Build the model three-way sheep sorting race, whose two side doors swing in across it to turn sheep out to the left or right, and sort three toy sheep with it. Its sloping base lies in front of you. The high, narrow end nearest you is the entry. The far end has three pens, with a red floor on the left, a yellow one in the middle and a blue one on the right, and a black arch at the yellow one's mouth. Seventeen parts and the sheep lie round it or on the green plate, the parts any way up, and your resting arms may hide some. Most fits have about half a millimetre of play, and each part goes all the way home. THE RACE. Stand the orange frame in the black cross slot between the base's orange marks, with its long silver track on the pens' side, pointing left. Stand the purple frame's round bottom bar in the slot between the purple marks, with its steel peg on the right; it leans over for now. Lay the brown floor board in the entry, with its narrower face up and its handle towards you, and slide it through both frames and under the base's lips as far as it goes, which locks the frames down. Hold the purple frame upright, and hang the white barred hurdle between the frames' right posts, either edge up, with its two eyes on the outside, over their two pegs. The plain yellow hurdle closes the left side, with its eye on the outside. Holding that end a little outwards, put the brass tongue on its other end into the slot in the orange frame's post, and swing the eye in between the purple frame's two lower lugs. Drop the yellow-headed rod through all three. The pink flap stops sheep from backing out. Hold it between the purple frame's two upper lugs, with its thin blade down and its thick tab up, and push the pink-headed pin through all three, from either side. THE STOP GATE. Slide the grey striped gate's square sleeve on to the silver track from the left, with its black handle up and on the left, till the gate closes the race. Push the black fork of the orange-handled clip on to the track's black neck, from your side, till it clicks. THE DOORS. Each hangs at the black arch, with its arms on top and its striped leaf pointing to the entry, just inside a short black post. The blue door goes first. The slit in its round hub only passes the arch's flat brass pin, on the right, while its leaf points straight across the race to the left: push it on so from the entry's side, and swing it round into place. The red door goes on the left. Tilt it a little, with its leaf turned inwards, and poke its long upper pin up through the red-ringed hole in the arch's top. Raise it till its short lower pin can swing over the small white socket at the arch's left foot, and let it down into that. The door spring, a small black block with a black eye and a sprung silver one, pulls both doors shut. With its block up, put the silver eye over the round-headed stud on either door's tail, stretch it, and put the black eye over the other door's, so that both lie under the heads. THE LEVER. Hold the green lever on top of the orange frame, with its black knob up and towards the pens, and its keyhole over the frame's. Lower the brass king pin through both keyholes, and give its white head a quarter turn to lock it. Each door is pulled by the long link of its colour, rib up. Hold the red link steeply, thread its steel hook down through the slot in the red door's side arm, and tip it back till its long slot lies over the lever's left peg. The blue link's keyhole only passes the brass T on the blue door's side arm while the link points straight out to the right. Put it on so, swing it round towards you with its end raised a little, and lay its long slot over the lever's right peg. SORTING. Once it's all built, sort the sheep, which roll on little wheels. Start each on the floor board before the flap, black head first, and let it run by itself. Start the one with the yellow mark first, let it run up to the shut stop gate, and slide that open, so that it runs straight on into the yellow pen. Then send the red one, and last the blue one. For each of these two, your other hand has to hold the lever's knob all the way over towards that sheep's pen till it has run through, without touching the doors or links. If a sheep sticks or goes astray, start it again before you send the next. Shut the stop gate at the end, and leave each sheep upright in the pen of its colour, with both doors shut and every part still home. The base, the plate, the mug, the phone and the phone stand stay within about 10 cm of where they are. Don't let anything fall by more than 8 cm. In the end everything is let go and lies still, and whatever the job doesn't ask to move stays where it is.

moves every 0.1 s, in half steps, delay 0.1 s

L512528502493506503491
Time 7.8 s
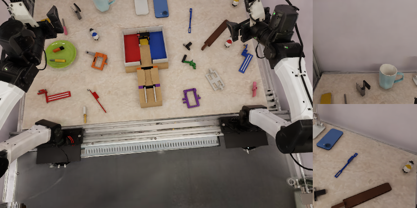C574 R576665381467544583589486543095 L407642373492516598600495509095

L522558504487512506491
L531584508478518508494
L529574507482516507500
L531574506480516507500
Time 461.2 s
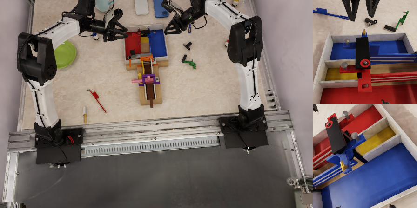C574 R511708397423563487530552580045 L468704392590543504510486401031

R538524513455546467500 L499514504
R539524511455546467500 L497514504
R539526507455546467500 L499512504
R541524508457548468500 L497512504
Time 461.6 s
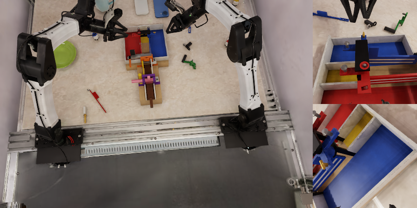C574 R515710399430570488550561561045 L468704392590543504510487401031

R542524506457548468500 L498512502
R544522504459548468500 L498514502
R544520504461548468500 L498512502
R544520502461548466500 L498512502
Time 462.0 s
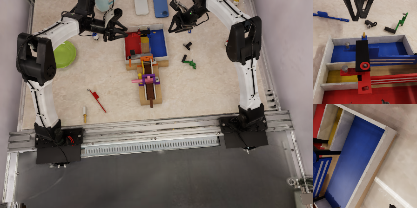C574 R518711399436576489568563539045 L468704392590542504510488401031

R546520502463548467500 L498512502
R546520502463550467500 L498512502
R549520499463550467500 L498512502
R551518499466550465500 L500510502
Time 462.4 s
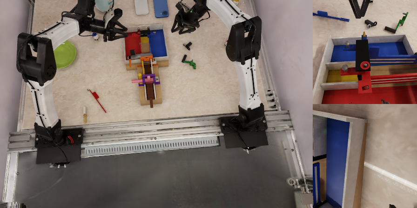C574 R523713399444582488581557514045 L468704392590542504510487401031

R551516497466550465500 L500506500
R552516495468550466500
R554516494468552464500
R554516494468552464500
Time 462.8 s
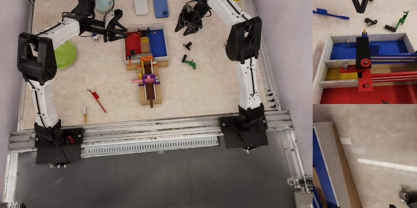C574 R528714399452587487588547488045 L468706392590543504510486401031

R556512494470552462500
R556512492470552462500
R559512489470554462500
R557510488472552462500
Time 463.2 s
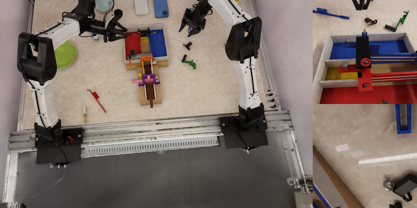C574 R533714398461591486588532464045 L468706392590543504511486402031

R549510491477540469500
R544508492481536470500
R543508490483532472500
R543508488485532473500
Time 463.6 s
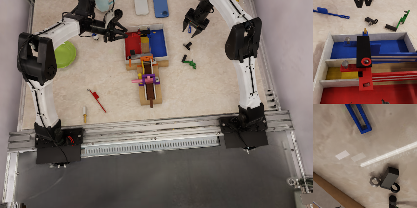C574 R537714397468593484582519447045 L468706392590543504511486402031

R540506491486528475500
R540504493488528475500
R540502495488528475500
R540502495488526477500
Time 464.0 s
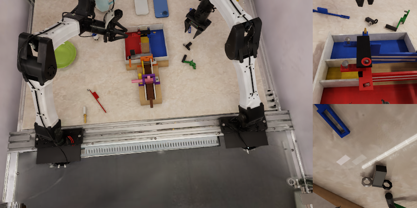C574 R540714396473595483577511437045 L468706392590543504511486402031

R533504496491520482500
R529506495493514484500
R525508495492508486500
R524508492494506487500
